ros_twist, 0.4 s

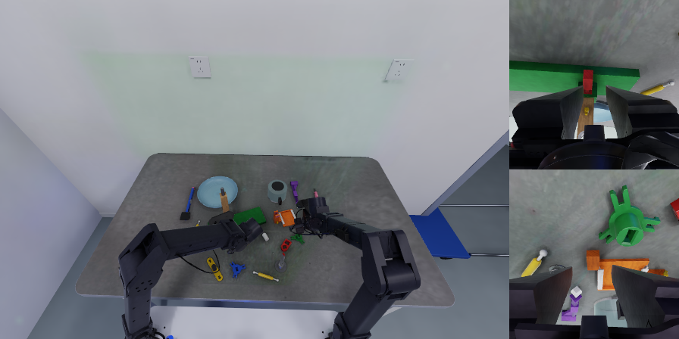R 393 -239 43, 47 14 -87, -27 96 1, 40. L 328 66 65, 55 25 -80, -44 90 -2, 24. Camera -75 -39 849, 70 1 -71, 2 -100 0

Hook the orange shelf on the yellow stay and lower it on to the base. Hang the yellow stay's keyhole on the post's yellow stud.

right_twist: {linear: {x: 0.000, y: 0.000, z: 0.000}, angular: {x: 0.00, y: 0.00, z: 0.00}}
right_gripper: {position: 0.039}
left_twist: {linear: {x: -0.058, y: 0.037, z: -0.004}, angular: {x: -0.45, y: 0.34, z: 0.48}}
left_gripper: {position: 0.032}
